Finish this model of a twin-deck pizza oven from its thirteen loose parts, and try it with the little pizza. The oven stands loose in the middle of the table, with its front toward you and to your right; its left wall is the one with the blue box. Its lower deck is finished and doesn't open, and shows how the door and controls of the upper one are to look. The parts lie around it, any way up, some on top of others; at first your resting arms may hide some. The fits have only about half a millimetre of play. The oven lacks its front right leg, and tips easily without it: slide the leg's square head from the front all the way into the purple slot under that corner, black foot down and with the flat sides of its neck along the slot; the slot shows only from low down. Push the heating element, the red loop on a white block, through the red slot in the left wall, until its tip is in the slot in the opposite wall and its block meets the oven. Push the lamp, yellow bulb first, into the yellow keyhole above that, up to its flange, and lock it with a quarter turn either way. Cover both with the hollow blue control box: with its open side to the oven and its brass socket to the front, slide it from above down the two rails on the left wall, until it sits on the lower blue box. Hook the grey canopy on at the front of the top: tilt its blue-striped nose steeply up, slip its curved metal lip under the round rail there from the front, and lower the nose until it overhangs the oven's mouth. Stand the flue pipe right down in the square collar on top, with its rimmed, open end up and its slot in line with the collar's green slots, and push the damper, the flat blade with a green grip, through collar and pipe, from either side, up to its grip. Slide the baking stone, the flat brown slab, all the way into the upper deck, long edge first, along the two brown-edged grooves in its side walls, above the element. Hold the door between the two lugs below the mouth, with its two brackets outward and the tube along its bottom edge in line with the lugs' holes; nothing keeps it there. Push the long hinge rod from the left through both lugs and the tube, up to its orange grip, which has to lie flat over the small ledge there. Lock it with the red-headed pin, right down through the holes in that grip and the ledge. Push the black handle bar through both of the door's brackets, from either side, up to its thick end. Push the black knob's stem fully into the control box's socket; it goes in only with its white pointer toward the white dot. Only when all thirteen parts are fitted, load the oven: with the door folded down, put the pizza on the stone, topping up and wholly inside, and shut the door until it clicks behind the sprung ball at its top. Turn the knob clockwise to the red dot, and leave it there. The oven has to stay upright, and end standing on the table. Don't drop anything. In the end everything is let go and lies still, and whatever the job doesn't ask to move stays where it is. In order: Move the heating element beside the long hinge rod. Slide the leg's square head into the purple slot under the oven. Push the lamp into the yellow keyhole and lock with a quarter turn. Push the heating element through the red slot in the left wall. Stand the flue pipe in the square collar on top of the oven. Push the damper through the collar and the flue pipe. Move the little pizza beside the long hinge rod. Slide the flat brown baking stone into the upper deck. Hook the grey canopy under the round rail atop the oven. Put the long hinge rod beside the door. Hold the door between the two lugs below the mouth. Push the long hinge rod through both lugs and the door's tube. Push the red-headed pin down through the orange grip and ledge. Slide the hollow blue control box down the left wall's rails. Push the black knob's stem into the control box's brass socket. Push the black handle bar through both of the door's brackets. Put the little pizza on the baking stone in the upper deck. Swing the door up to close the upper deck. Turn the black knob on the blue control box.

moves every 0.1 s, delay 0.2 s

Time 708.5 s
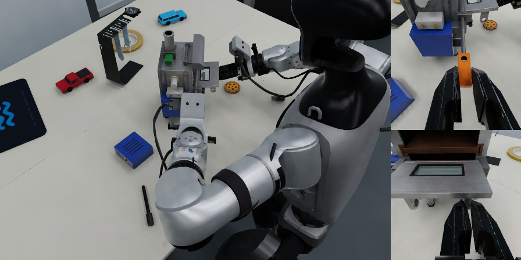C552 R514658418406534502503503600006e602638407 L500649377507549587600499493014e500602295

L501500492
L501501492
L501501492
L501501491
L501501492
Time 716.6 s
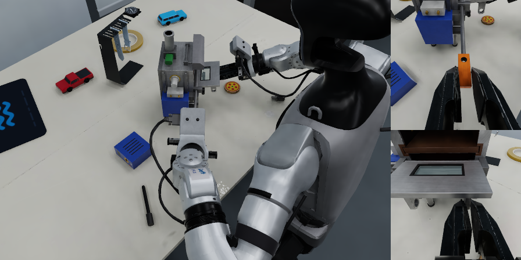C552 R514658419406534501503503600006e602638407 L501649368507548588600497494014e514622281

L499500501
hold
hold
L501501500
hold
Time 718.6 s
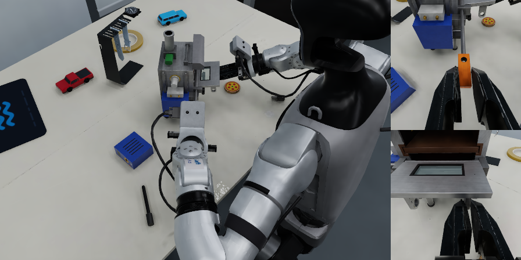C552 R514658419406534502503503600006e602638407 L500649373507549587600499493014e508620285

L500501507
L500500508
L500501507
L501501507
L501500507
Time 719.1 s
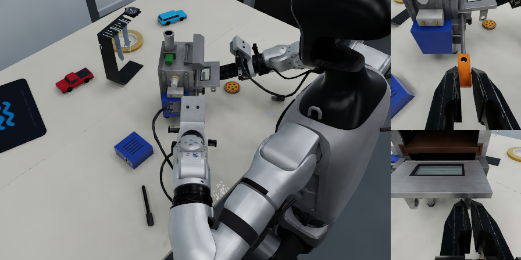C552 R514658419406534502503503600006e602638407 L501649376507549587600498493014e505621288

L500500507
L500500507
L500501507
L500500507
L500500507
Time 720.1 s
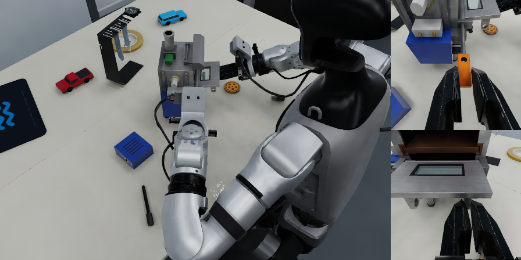C552 R514658419406534502503503600006e602638407 L501649382507549587600498493014e501626295

L500500507
L500500507
L500500507
L500500508
L500500508
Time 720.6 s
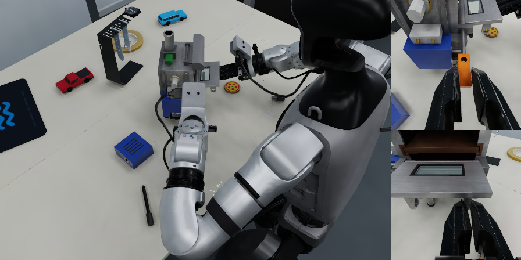C552 R514658419406534502503503600006e602638407 L501649385507549587600498493014e500628298

L500500508
L500500507
L500500508
L500500507
L500500508
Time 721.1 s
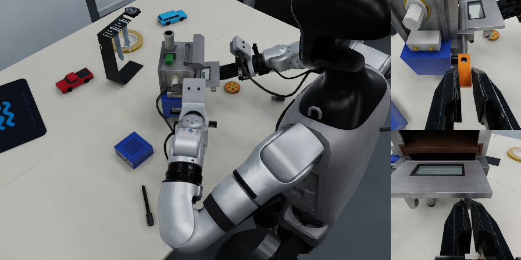C552 R514658419406534502503503600006e602638407 L501649389507549587600498493014e498630302

L500500508
L500500508
L500500507
L500500506
L500500505
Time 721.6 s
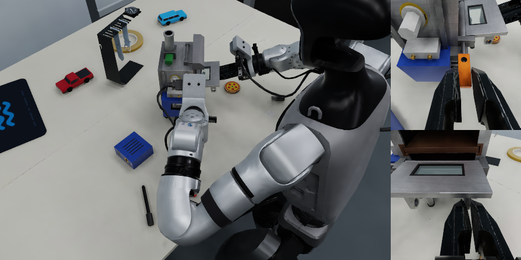C552 R514658419406534502503503600006e602638407 L501649392507548587600498493014e497631305

L500500505
L500500505
L500500505
L500500506
L500500508
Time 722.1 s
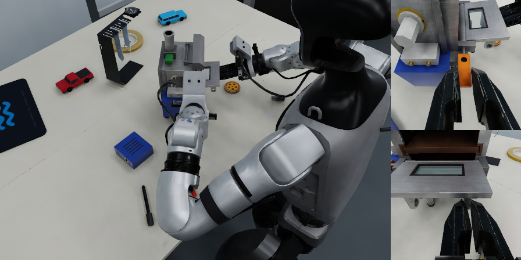C552 R514658419406534502503503600006e602638407 L501649394507548587600498493014e497632308

L500500507
L500500506
L500500500500500500490
L500500500
hold
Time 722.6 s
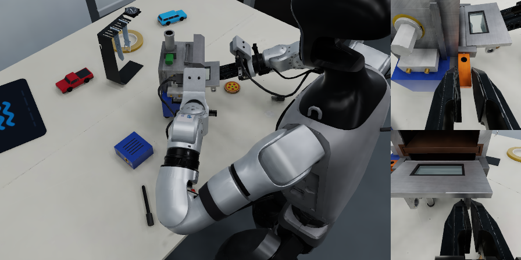C552 R514658419406534502503503600006e602638407 L501649396507548587600497494014e497633310

hold
hold
R500501500500500503494
R499503500500500507494 L500500501
R499502500500500506494
hold
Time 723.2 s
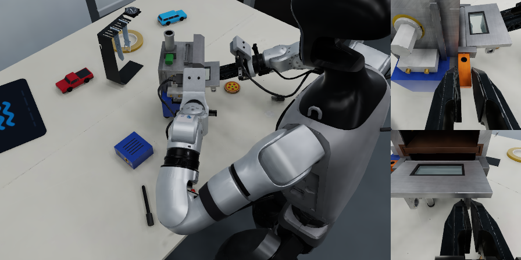C552 R514659419405531502503503600006e602639407 L501649396507548587600497494014e497633310

R499501500500500500514 L500500500500500500514
R499500500500500500511 L500500500500500500512
R500501500500500500507 L500499501500500500508
R500502500 L500498501
hold
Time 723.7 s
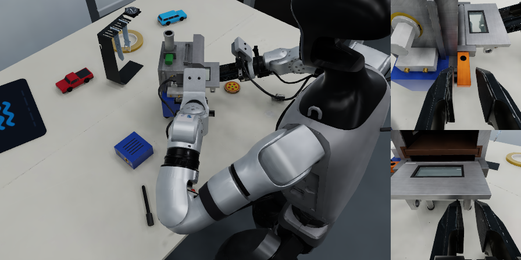C552 R514658419404528501502503600016e602640405 L501650396507549587600497493024e497633310

R500502500
R503500500 L499498498
R505499499 L499497496
R509496499 L499494492
R512492500 L501492489
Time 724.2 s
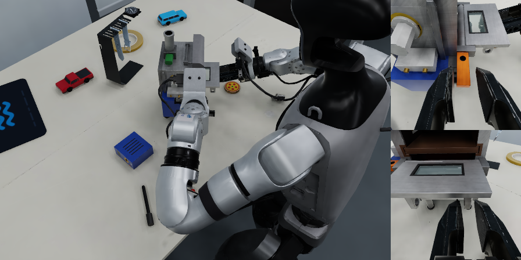C552 R514660418404529502503503600016e604639405 L501650396507549587600497493024e497632309

R516490499 L501489485
R518488499 L501487483
R519486509500501502500 L499487482501499500500
R519486520501503502500 L498488481
R521481526501506502508 L494494478502496500500
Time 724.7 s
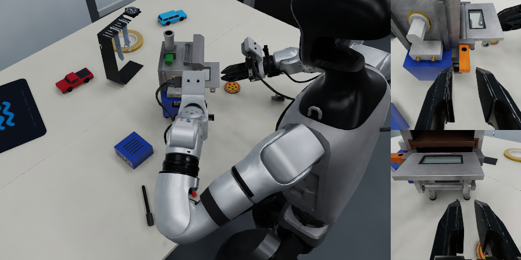C552 R522657419405530502503503600016e610635404 L500646389506550586600498494024e498628302

R524479529500508501508 L490498475502494500500
R524473527500509502521 L489501476502493501500
R522469525501510503518 L487502480503493502500
R519472521501509502509 L488502485503495503500
R519474524501508502505 L488505483503494503505
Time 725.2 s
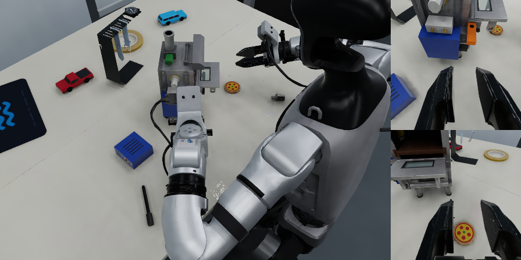C552 R532650430405529513514503599040e616629403 L497648377500551586600494504024e503624291

R520475528501508501500 L488509480502494504505
R519479527500507501500 L489510482501494503500
R512486518500505501500 L490510480502494504500
R506493509 L491516473501492503500
R502497504 L492516474500493503500
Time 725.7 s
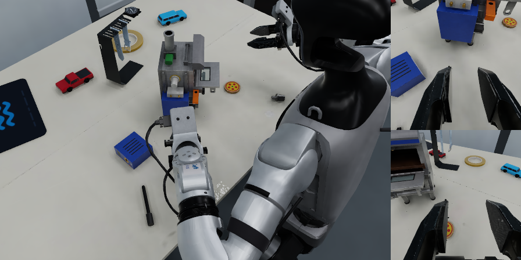C552 R539641439407528522524502597044e620623402 L493653368491549587599495513029e513623283

R502499503 L495514475501494504506
R502500503 L499517471500494503506
R502500503 L502519468500493502500e529493487
R502500503 L507517468500495503500e529490488
R501500502 L513515468500496502500
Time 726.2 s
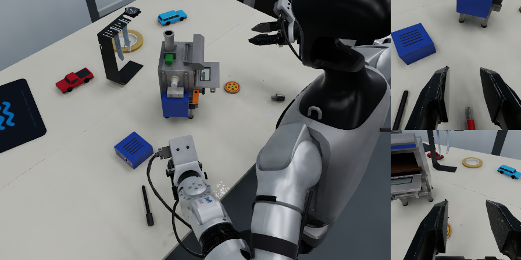C552 R540641440407527523524502597044e620623402 L492662354479549584596496526034e525623276

L516515469
L512510479499499501500
L513508483
L515507484
L516508483
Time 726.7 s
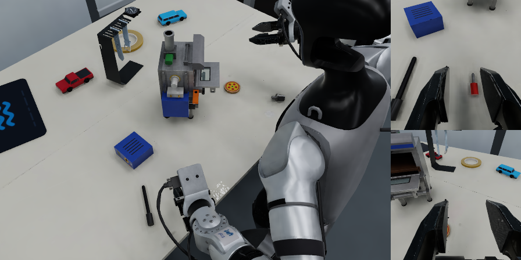C552 R540641440407527524525502597044e620623402 L495666344473547584595499531034e536620273

L514506486499500499500
L513506488
L512505490
L512505490
L512506490
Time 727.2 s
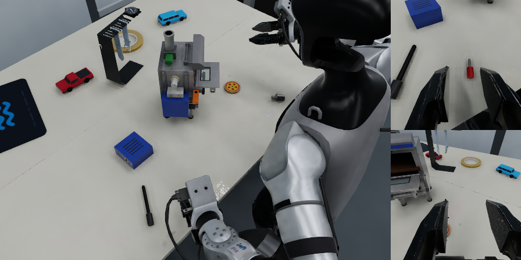C552 R540641440407528524525502597044e620623402 L498668339472547584595500532034e541618273

L512506490499499497500
L511506491499499497500
L510505493499500497500
L508504495
L508504496498500498500
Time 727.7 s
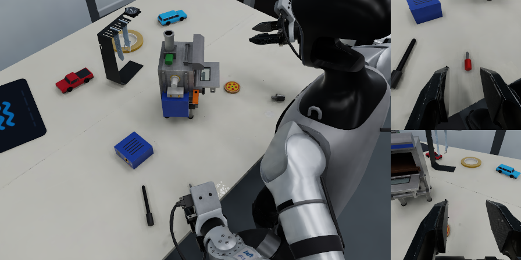C552 R540641440407528524525502597044e620623402 L500668336471547584594500533034e543618272

L508504496498500498500
L508504496498500497500
L508503497499500497500
L505502498
L503500500
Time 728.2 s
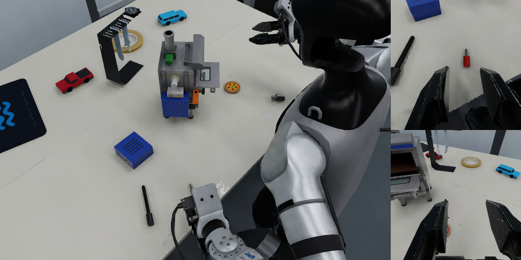C552 R540641440407527524525502597044e620623402 L501669335472548583595499533034e543617272

L502500500
hold
hold
hold
hold
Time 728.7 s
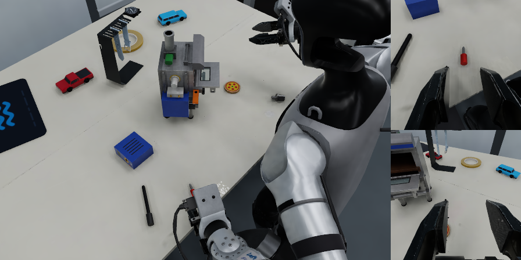C552 R540641440407527524525502597044e620623402 L502669335472548583595498532034e543618273

L499506506
L497511512499500501500
L496515515
L497517514498501501500
L497516512
L497515510
L497512507
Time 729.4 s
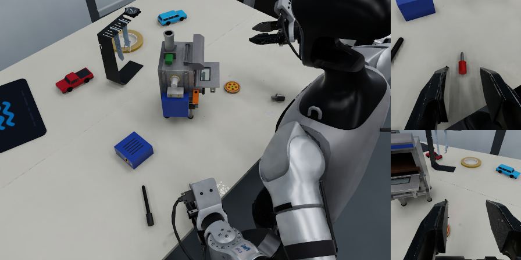C552 R540641440407527524525502597044e620623402 L500674342473547584595500531034e541624274

L498509505
L498506503499499500494
L498503502499499500494
L498502501500500500491
L499501501500500501494
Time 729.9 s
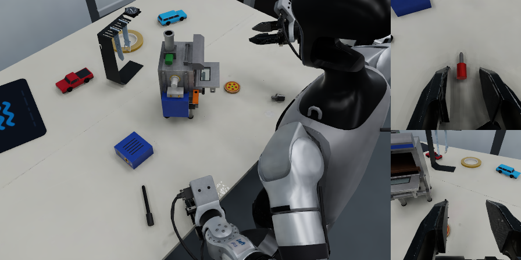C552 R540641440407528524525502597044e620623402 L500677344472549583595499532029e540628275

hold
L499499501
L498499501
L498499501
L499499501500501500476
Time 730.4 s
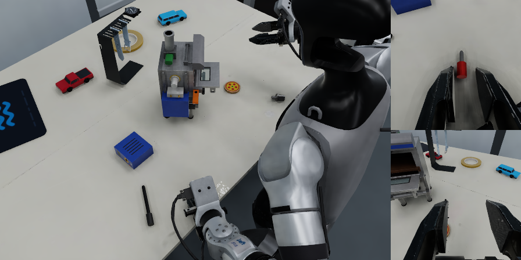C552 R540641440407528524525502597044e620623402 L500678344472549583595499532024e540628275

L499500500500501500476
L499500500500500500490
L499500500500500500490
L500500500500500500490
L500497500
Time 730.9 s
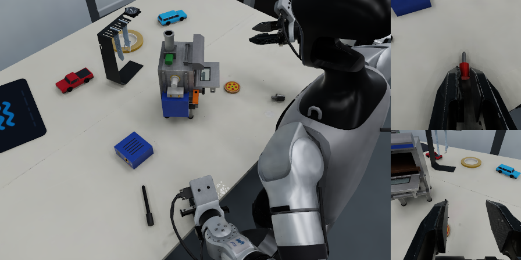C552 R540641440407528524525502597044e620623402 L500677344473549583595500531010e539628275

L500494500
L500486500
L501478501
L500483501
L499490502
L499497501
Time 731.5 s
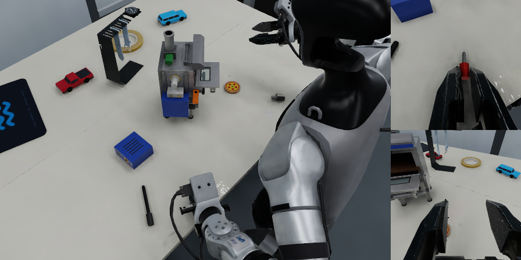C552 R540641440407528524525502597044e620623402 L500672344473549583595501531010e539625274

hold
hold
hold
L508499510503502502490
L515501520505504505490
L519498528507509509490
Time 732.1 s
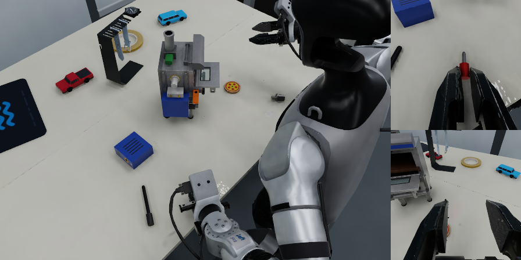C552 R540641440407528524525502597044e620623402 L500672345472548583595500531010e539625275

L519496530508511511490
L517494528509513513490
L516492528510514514490
L515490526510515515490
L514489525510515514490
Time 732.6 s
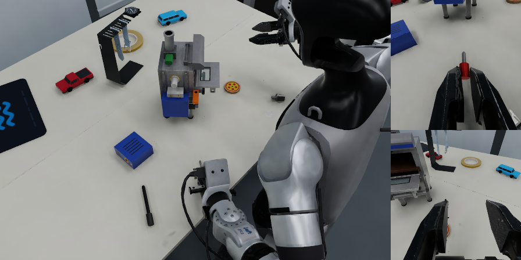C552 R540641440407528524525502597044e620623402 L506668358478532592597513518010e539633278

L514487523510515514490
L513487522509515514490
L513486520509515515490
L513486519509515515490
L513486518509515515490
